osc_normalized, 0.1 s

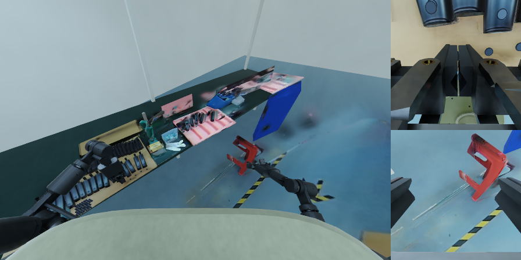R 608 -411 50, 76 1 -65, 2 -100 1, 78. L 488 460 36, 0 0 -100, 62 -78 0, 1. Base. Camera 116 -1 820, 73 0 -68, 0 -100 0

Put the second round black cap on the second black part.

[0.000, 0.000, 0.000, 0.000, 0.000, 0.000, -1.00, 0.043, 0.029, 0.032, 0.000, 0.000, 0.000, 1.00, 0.000, 0.000, 0.000]
